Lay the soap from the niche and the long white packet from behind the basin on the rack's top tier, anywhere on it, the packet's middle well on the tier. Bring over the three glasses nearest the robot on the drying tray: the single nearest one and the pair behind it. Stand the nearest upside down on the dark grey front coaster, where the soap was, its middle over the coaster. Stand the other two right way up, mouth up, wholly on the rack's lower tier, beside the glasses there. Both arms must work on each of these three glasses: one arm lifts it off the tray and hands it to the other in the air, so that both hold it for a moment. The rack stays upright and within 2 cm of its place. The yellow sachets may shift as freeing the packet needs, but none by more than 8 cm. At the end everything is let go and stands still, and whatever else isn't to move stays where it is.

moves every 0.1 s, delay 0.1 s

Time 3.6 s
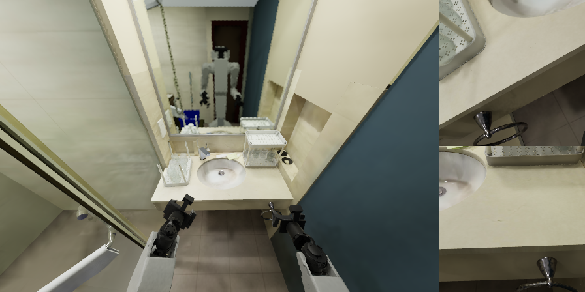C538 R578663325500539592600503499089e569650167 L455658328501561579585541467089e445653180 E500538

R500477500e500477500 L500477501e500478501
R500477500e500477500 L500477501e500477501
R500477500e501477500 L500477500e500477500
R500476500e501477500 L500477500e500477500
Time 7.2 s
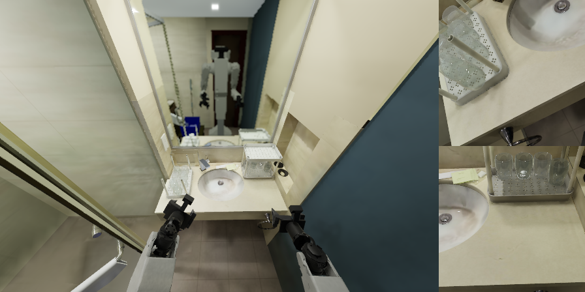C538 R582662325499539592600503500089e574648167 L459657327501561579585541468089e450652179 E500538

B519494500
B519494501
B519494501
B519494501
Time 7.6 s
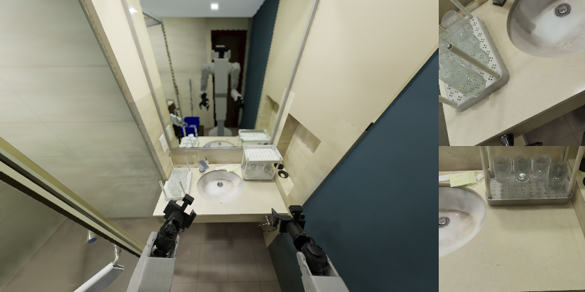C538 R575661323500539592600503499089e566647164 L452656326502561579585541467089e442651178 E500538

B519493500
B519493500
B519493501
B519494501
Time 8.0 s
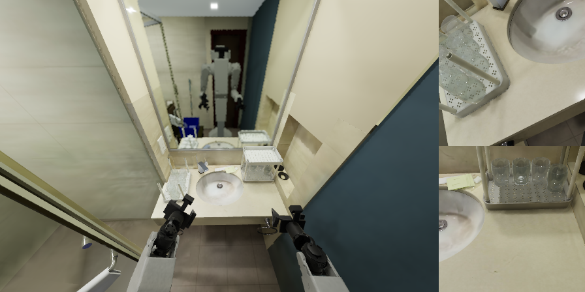C539 R579663326498539592600503501089e574649167 L457658326499561579586541469089e450653178 E500538

B519494501
B519494501
B519494501
B519494501
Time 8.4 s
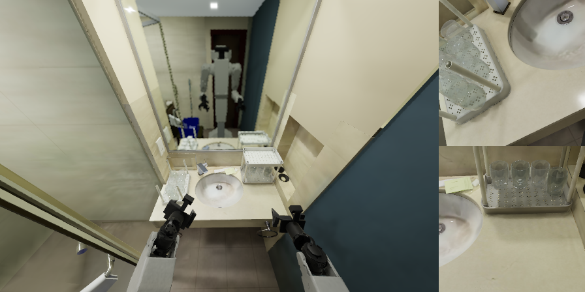C538 R582660326498539592600503500089e575646167 L459655327500561579586541469089e451650179 E500538

B518493500
B518493500
B518493501
B519494501
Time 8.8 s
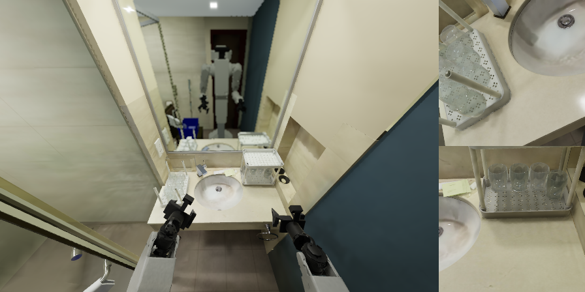C538 R578663322499539592600503500089e571649164 L456658324501561579585541468089e447653176 E500538

B519494501
B519494501
B519494501
B519494501
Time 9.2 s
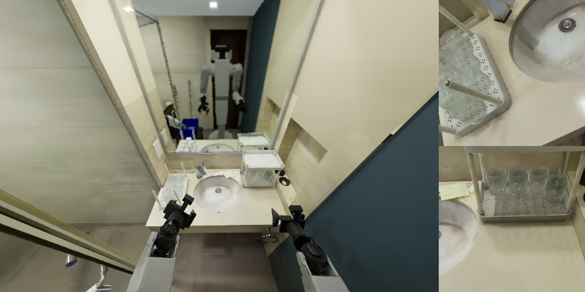C538 R577658320499539592600503500089e570644162 L454653322501561579585541468089e446648174 E500538

B519494501
B519493500
B519493501
B519493501
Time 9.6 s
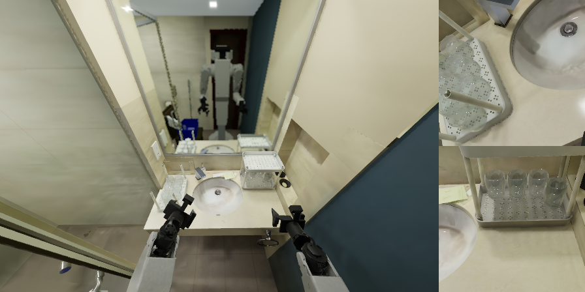C537 R577662328498539592600503501089e571648169 L454657329500561579586541469089e447651180 E500538

B519494501
B519494501
B519494501
B519494501
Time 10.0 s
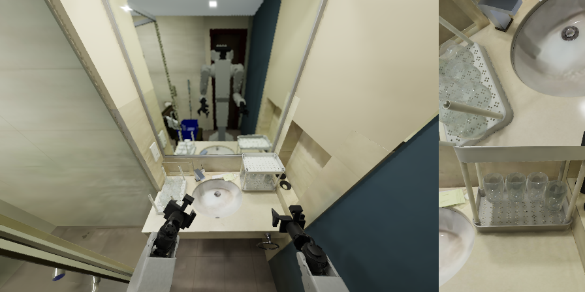C538 R577665323501539592600503498089e567651165 L454660327502561579585541467089e443655179 E500538

B519493501
B519493501
B519493500
B519494501
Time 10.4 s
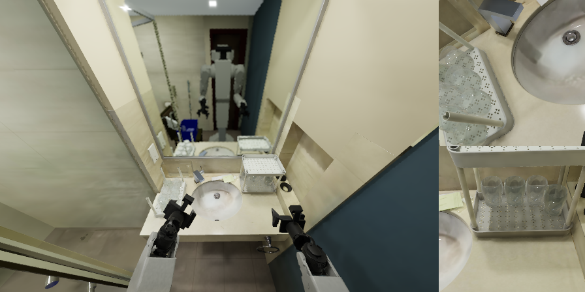C538 R575661326499539592600503499089e566647168 L452656329501561579585541468089e443651181 E500538

B519494501
B519494501
B518494501
B518494501
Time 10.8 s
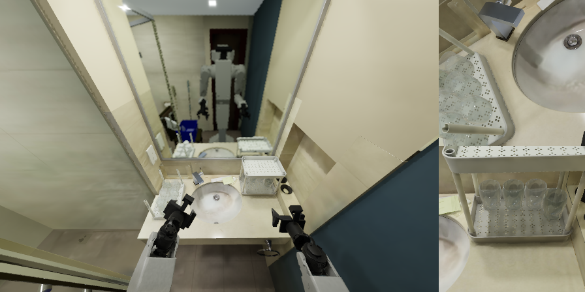C538 R579660323499539592600503500089e572646165 L457655325501561579585541468089e448650177 E500538

B518493501
B519493501
B519493500
B519494500
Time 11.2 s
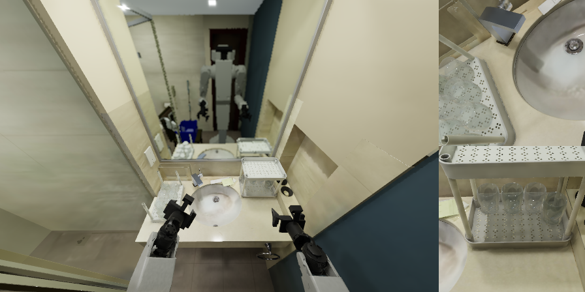C538 R578661323500539592600503499089e569647165 L455656325501561579585541468089e446651178 E500538

B519494501
B519494501
B519494501
B519493501
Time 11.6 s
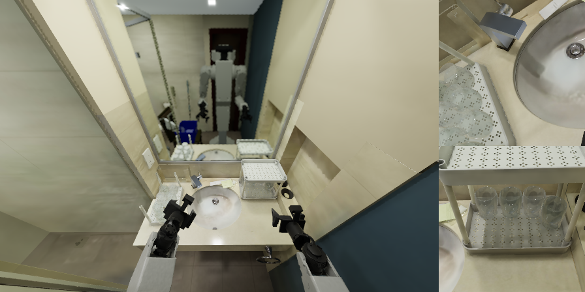C538 R575661328500539592600503499089e566647170 L452656331501561579585541467089e442651183 E500538

B519493501
B519493501
B519494501
B519494501
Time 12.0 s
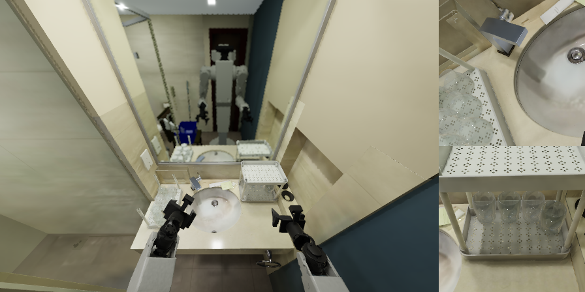C538 R579660325499539592600503499089e570646167 L456655328501561579585541468089e446649180 E500538

B519494501
B514495500
B509496500
B505498500
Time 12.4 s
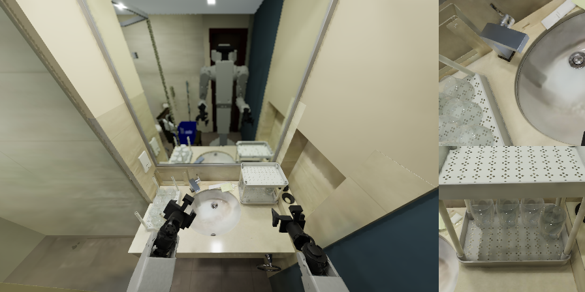C538 R576662322499539592600503499089e567648164 L453657325501561579585541468089e443652177 E500538

hold
hold
hold
hold
R507509507500503500473 L486503498502499498500
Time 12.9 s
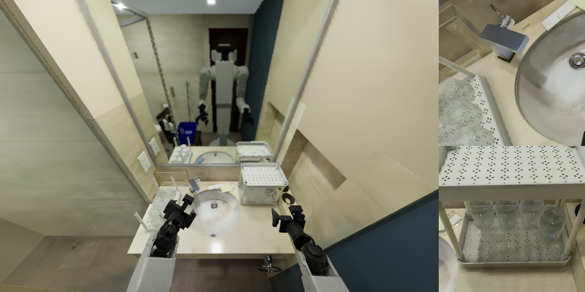C538 R576662322499539592600503499089e567649164 L453657325501561579585541468089e444652176 E500538

R515519514500506500473 L473508495503498496500
R520525518499508500486 L464514491503497496500
R511513513500505500500 L481514491501499497500e515496486
R510513513500505500500e506504513 L482511492502499497500e516496489
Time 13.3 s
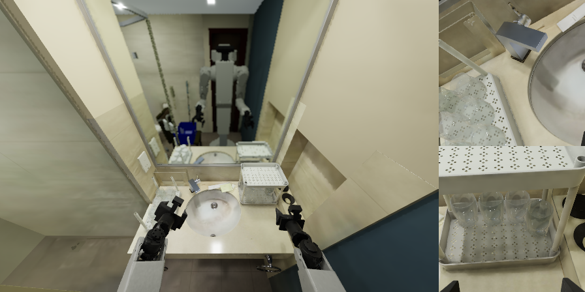C538 R581671327507540591600502492061e566651169 L440660323501557582588540472089e445651172 E500538

R515519515500507500500e508505515 L477510493503499495500
R517527517499507500500 L466512492503498495500
R517525518499507500500 L465514490503498496500
R516523519500507500500 L468515490503498495500
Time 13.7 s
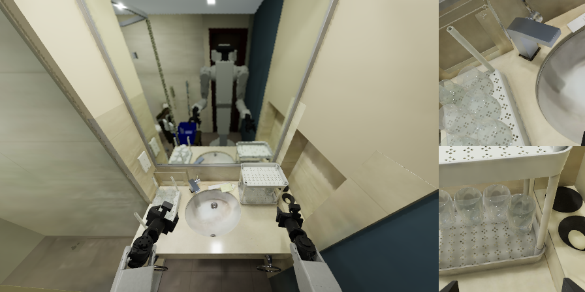C538 R588679332516541590598501482061e566653175 L429663321502551586590536476089e449650169 E500538

R517524519500508500500e502506523 L468514491503498495500
R516525518499508500500e505505523 L468513491503498495500
R516524518499507500500 L468513492504498495500
R517522519500507500500 L467513492504498495500
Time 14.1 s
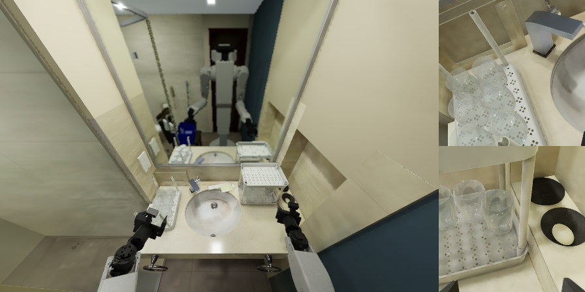C538 R594689337525541587596501472061e566655183 L417666319503546589593532480089e448649167 E500538

R517524520500508501500 L468515492503498495500
R519525520499509501500e503504528 L470515493504498495500
R514524519499507501500e506503527 L473514495504498495500
R515522519500506500500 L477519494504498495500
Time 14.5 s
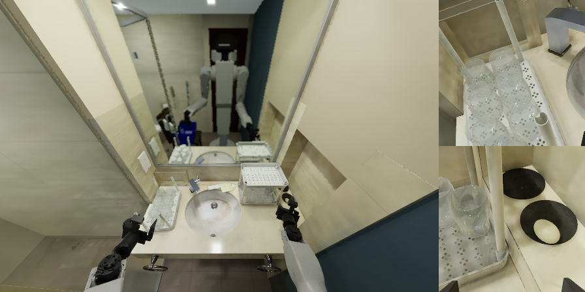C538 R602699344535543583592501461061e565657193 L404672316503541591595526485089e447649167 E500538

R518523519500507500500 L481523494504498495500
R518524518499508500500 L484523495504498495500
R516523519499508500500 L488527495504498495500
R514523521500507501500e506499533 L491530496505498495500
